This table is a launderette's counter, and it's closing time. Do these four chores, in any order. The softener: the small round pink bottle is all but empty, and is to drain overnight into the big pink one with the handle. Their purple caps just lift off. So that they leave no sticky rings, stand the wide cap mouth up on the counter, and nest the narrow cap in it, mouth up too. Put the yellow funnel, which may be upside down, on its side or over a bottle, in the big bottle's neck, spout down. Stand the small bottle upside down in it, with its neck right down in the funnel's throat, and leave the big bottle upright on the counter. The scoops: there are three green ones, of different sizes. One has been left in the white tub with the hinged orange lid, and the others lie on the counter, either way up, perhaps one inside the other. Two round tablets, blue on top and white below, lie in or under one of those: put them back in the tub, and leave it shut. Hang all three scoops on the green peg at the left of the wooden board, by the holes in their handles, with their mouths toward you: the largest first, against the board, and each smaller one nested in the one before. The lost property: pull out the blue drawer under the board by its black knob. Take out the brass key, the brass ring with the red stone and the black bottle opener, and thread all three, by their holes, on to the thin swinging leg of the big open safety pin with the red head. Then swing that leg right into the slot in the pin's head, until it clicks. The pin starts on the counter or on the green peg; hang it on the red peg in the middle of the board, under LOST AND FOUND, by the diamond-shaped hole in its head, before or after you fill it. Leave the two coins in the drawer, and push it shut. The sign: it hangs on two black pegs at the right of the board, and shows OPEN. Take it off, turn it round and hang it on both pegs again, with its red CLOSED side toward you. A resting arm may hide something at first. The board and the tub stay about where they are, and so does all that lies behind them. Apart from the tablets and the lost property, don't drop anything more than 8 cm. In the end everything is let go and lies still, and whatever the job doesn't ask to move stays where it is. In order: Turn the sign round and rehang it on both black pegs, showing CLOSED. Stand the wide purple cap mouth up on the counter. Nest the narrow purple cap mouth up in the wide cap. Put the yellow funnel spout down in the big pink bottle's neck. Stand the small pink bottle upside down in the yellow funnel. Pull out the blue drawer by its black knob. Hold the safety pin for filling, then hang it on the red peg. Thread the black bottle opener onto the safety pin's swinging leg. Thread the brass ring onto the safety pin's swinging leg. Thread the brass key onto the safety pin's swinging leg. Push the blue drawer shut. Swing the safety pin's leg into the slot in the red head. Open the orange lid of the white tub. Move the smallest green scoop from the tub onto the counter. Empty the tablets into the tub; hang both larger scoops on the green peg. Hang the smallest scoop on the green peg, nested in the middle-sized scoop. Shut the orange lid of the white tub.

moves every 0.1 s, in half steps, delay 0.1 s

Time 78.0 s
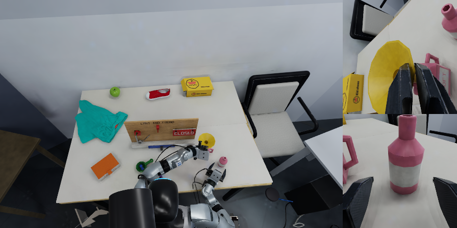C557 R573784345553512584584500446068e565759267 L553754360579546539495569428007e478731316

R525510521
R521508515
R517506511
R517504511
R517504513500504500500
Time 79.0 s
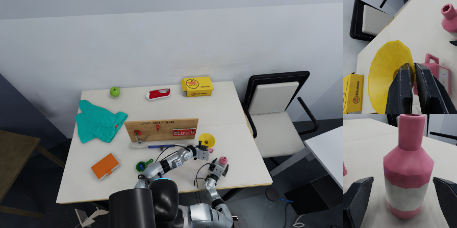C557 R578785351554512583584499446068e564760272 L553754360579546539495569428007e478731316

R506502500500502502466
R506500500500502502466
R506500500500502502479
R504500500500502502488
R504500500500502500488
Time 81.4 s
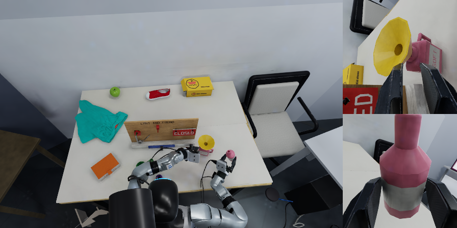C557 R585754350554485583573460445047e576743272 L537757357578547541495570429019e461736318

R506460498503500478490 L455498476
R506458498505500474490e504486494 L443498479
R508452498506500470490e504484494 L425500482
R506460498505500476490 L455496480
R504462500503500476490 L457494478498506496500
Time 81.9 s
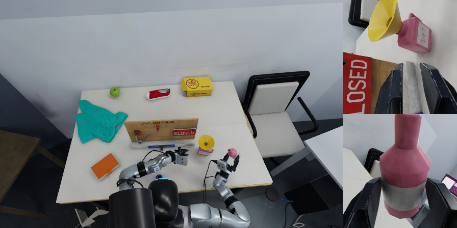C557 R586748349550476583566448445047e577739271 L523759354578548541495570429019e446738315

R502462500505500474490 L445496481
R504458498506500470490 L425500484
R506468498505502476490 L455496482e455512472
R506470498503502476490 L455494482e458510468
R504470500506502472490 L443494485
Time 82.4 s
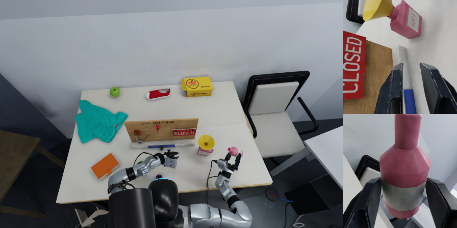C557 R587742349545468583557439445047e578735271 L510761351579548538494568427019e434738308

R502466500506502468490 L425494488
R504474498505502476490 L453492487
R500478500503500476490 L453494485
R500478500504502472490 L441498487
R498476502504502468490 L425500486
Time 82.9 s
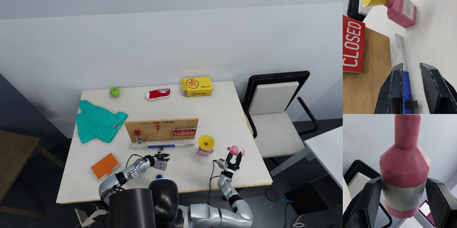C557 R587738350538460583545430445047e578733272 L495763349578548539494569428019e425737300

R498482502503502476490 L451494489
R496484502505500474490 L448496491
R494486504506500472490 L438498491
R492486504504502468490 L420502490
R496490502503502476490 L444496491
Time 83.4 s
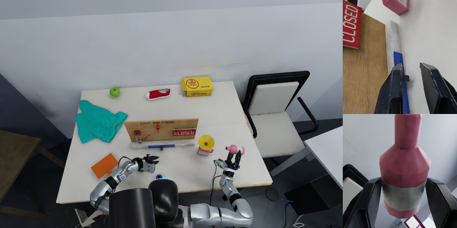C557 R586737351530453583532423444047e578733273 L480764346579548539493569428019e418734291

R494492502503502476490 L444494493
R492490504506502472490 L434498492
R490492505504502468490 L416502491e490496467
R494494504503502476490 L440498495e493502476
R492494504504502470490 L470488500
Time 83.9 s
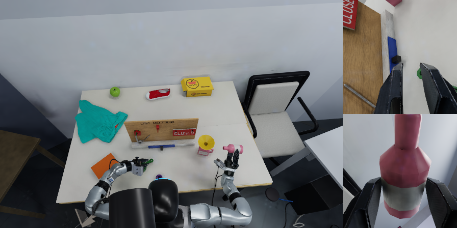C557 R584736352522448583518419444047e578734275 L466766343580548537493568427019e416732285

R488492505504500462490 L488486505
R484492507505500452490 L492492504
R484494507505502450490e496516506 L492494504
R484494507505502450490e496516508 L494494504
R483494509505502450490 L494496504
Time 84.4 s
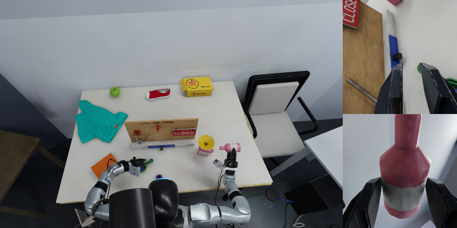C557 R580737353505443582494418443047e578736277 L466765343580547538493570428019e415732284

R481488511505502448490 L494496504
R481496509503502450490 L496498502
R481498509503502450490
R481496509505502450490
R479494511505502448490
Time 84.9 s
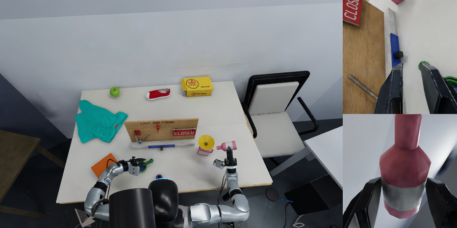C557 R576736356485443581467426442047e577737280 L465764344580546539495569428019e415732284

R479494511505502448490
R477494511503502450490
R475496511503502450490
R473496513505502450490
R473496513505502450490
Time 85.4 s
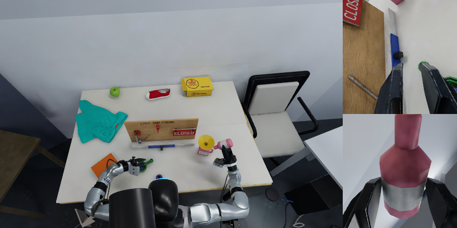C557 R570736358466451580444442441047e577735282 L465764343580546539495569428019e415732284

R473496513505502448490
R471496512505502448490
R471494514505502450490
R471494514505502450490
R471494512505502450490
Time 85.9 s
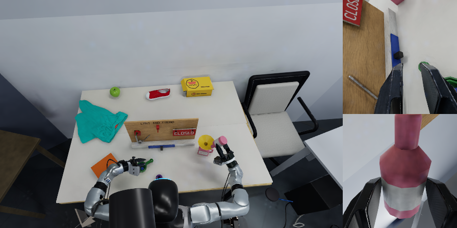C557 R563737361451466580427466441047e577732285 L465764343580546539495569428019e415732284

R469496512507502450490
R469494512507500452490
R469494514507500452490
R471504520504500460490
R471514522506500470490
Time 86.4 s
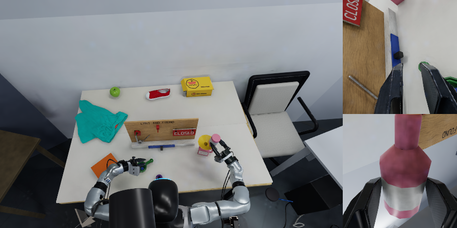C557 R556738365441483579420493440047e577729287 L465764343580546539495569428019e415732284

R479514521505502480490
R489514519503504488490
R493508518504502492490
R495506516
R499504514
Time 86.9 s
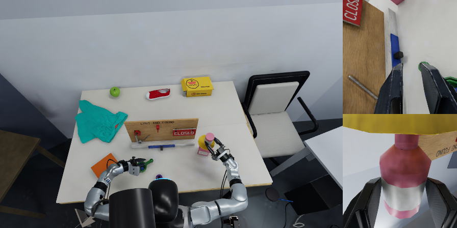C557 R552742368440488579420500439047e576732290 L465764343580546539495569428019e415732284

R499502514
R497500514
R497500514
R499496510
R502492508
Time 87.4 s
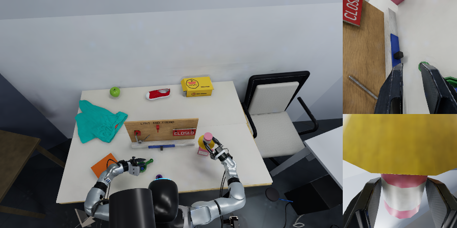C557 R550745370440488579420500439047e575735291 L465764343580546539495569428019e415732284

R504488506
R502488504
R502488504
R502486504
R502488504
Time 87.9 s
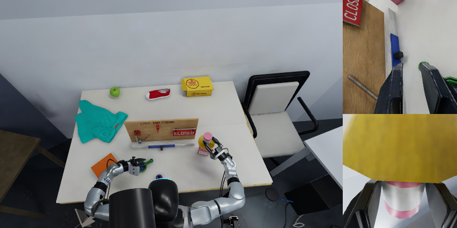C557 R550745371440488579420501440047e575735292 L465764343580546539495569428019e415732284

R502492502
R502494500
R500496500
hold
hold
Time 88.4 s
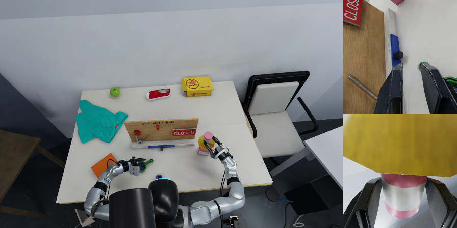C557 R551744371440487579420502440047e574735292 L465764343580546539495569428019e415732284

hold
R502504500498500502490
R504510498496500506490
R502514498496500504490
R504516498
R504518500
R502520498
R502522498
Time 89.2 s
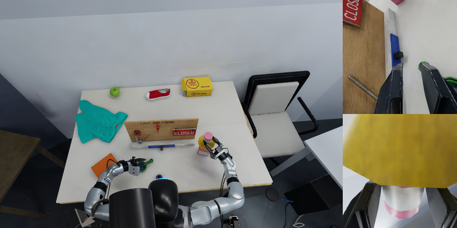C557 R551746371441487579420500440047e574736292 L465764343580546539495569428019e415732284

R502524498
R502528498
R500532498
R500530498492500500490
R500518496
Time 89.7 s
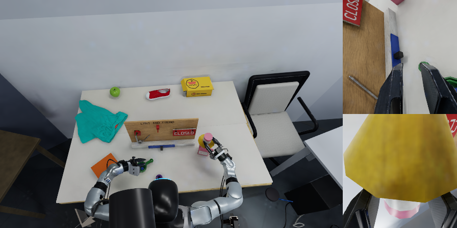C557 R551749371441486580420500441047e573739293 L465764343580546539495569428019e415732284

R500512498
R500510498
R498510498
R498508496
R500508498
R500504498
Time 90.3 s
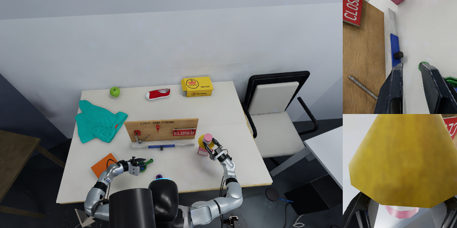C557 R551750371441487580420500441047e573739293 L465764343580546539495569428019e415732284

hold
hold
hold
R500500500500500500520
R500500500500500500520
R500500500500500500514
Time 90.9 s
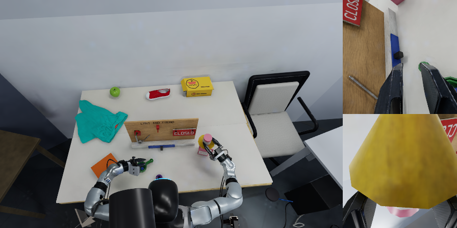C557 R551750371441487580420500441064e573739293 L465764343580546539495569428019e415732284

hold
hold
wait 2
R517500475
R535498452
R537492450
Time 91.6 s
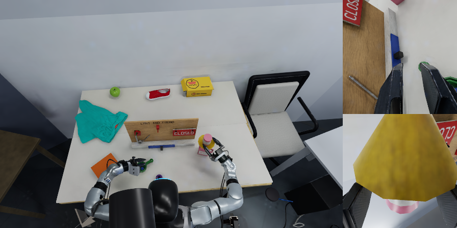C557 R554752366441490580419500441065e574738290 L465764343580546539495569428019e415732284

R535484450504498506500
R541486444504500504500
R539488450
R523488475495502516500
R514492495484502529500
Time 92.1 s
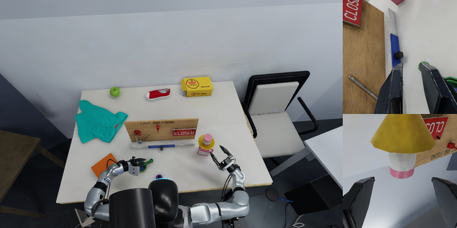C557 R562750356441488580420498441065e577734283 L465764343580546539495569428019e415732284

R514498503474502537500
R516504505472502539500
R516504505472502539474
R514506505472502539474
R514506503470502538486
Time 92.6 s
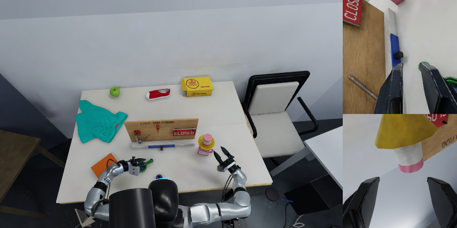C557 R565750357445489583424466445042e578731282 L465764343580546539495569428019e415732284

R514506503470502540500
R514506503470502540500
R514506505472504539500
R516506505472504539500
R516504505472504539500
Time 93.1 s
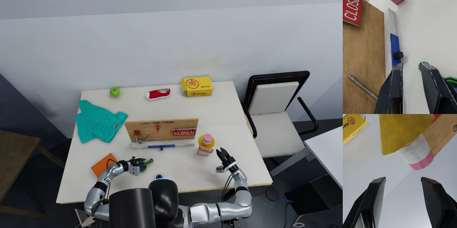C557 R566752357448492585437435456041e578728282 L465764343580546539495569428019e415732284

R518504505470504538500
R518502505472504539500
R518504505472504539500
R520504505472504537500
R518504505470504536500
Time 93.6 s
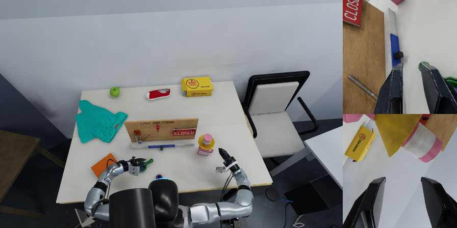C557 R569752359451497587458413473041e578727283 L465764343580546539495569428019e415732284

R518506503470504538500
R518508501470504538500
R518508501472504539500
R516508497470504538500
R516508495470504538500
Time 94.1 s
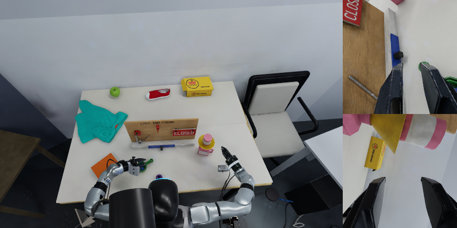C557 R572753359452504588482402494041e577728285 L465764343580546539495569428019e415732284

R516506493472504539500
R515508491472504541500
R515508487472504541500
R515506485472504539500
R515504485474504539500
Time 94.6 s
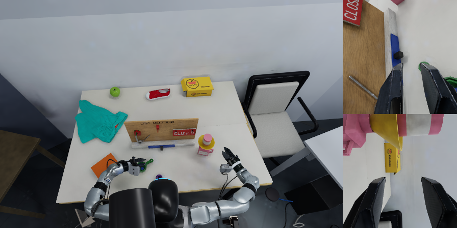C557 R574756357452511587509402517041e577731287 L465764343580546539495569428019e415732284

R515502485474504539500
R513502483476504539500
R515496483478504539500
R517498483476504539500
R519496485478504539500
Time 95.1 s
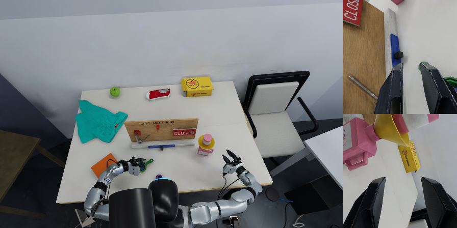C557 R576758353450517585535414538041e576735286 L465764343580546539495569428019e415732284

R517498485476506539500
R515498485476506539500
R510504468474504539500
R508504456476504539500
R503506438478504537500
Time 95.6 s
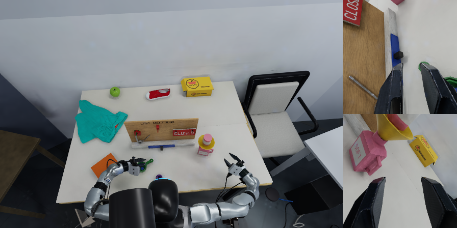C557 R579760347447521582557437553041e577734281 L465764343580546539495569428019e415732284

R498506432480504535500
R497502446487504525500
R471508476489506521500e503474476
R448520497487510519500e503468488
R446526501485506513500
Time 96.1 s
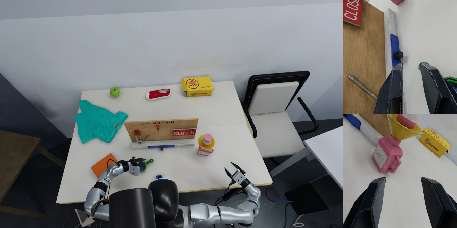C557 R575762337447521582571458557041e579728275 L465764343580546539495569428019e415732284

R443526513489506509500
R443530521488510505500
R430536526484508503500
R451530515488506501500
R449528511488508501500
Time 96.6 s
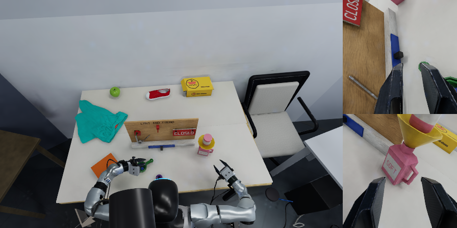C557 R562766343449524583575465556041e579723277 L465764343580546539495569428019e415732284

R441524515486510503500
R423526518484510505500
R447522509488508503500
R445522509488508501500
R437522515486510503500
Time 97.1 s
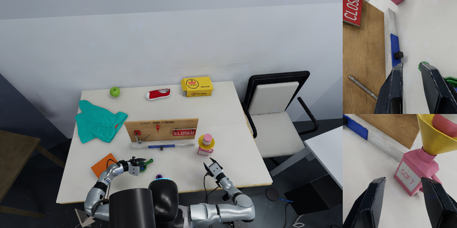C557 R550770347456530585580470552041e578723279 L465764343580546539495569428019e415732284

R421522518486512505500
R445520509488508503500
R446520507486508501500
R437518513486510501500
R419520514484512505500
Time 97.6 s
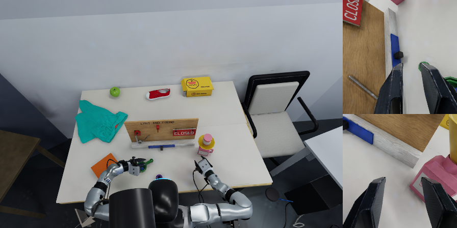C557 R535771352461534585584476548041e578730282 L465764343580546539495569428019e415732284

R446522503484510503500
R448524501482510503500
R438522507482512503500
R417520512482512505500
R446520503484508501500
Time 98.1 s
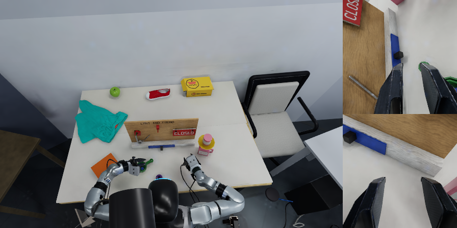C557 R520774356467541585589484542041e572742291 L465764343580546539495569428019e415732284

R448522501484510501500
R442518507484514503500e446550543
R417516510480514507500
R452514507486510501500
R451512509486512501500
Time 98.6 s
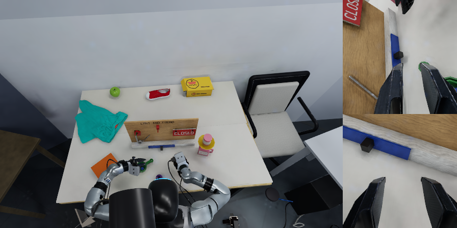C557 R507777358473550582593492536041e560752301 L465764343580546539495569428019e415732284

R441514511484514503500
R423512510484512507500
R450512507488510501500
R457514510490508501500
R461512512492506502500
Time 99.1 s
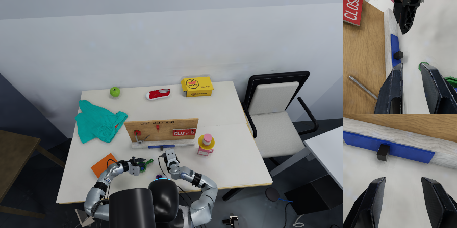C557 R496780361480558579596496527041e547755308 L465764343580546539495569428019e415732284

R461510514494504504500
R469506512496504504500
R472504508
R472502506498500504500
R472498506
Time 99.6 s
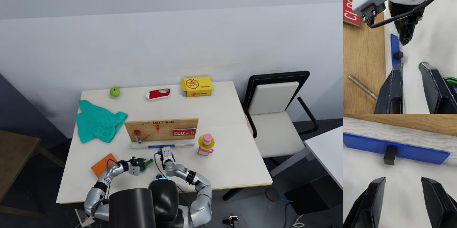C557 R491783364483562577597498523041e541756310 L465764343580546539495569428019e415732284

R472496506500500502500
R472496504
R474496505500500502500
R480494503
R484492501
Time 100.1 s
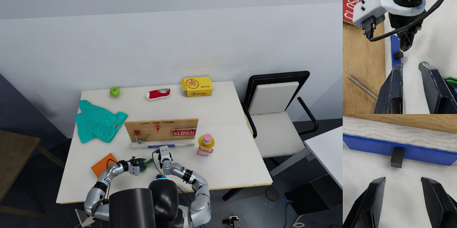C557 R488784365485564576598499521041e537755311 L465764343580546539495569428019e415732284

R484488499504496504500
R484488499504496504500
R484488499504496504500
R482488499504496504500
R486488499
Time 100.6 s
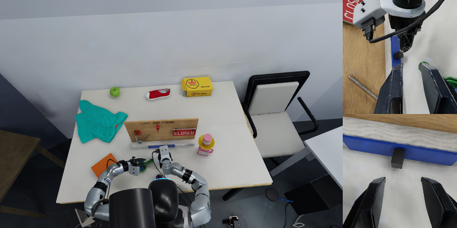C557 R488784365484563576598499521041e537755311 L465764343580546539495569428019e415732284

R490492499
R494496498
R496498500
hold
hold
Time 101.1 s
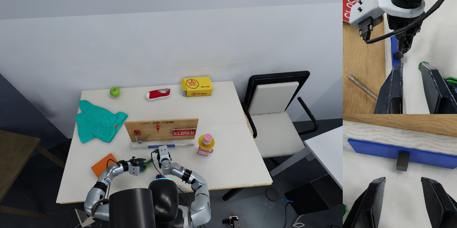C557 R486783365482562577597500523041e536755312 L465764343580546539495569428019e415732284

hold
hold
R497512514
R495520524
R496524530498500498500
R499522526
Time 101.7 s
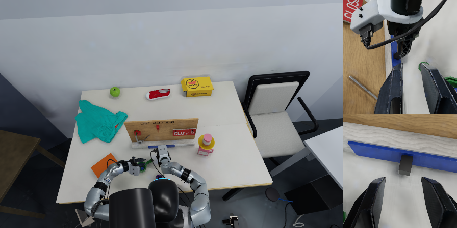C557 R485785367482562576597500523041e535755312 L465764343580546539495569428019e415732284

R501518518
R501514514
R499512514
R499512516
R501512514
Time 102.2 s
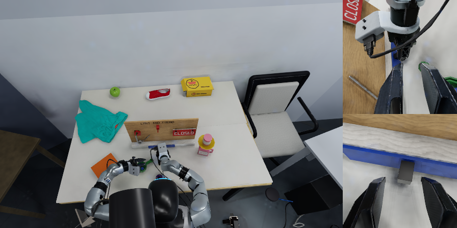C557 R484788372482563576597500523041e532753313 L465764343580546539495569428019e415732284

R501512514
R499508512
R502504508
hold
R502500500500500500469
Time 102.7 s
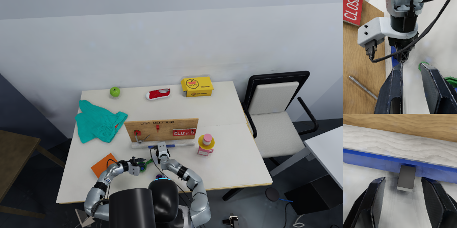C557 R484790373482563576597500523041e530753314 L465764343580546539495569428019e415732284

R502500502500500500469
R502500502500500500482
R498500500500500500492
R498500500500500500492
R498500500500500500492
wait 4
R501500484
R502500468
